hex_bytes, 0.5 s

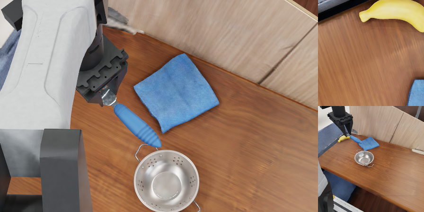R -77 666 376, -8 98 20, 72 -8 69, 21. Camera 779, 0 88 48, 100 0 0

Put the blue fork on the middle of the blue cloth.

798B698AA7C79031B5FFF
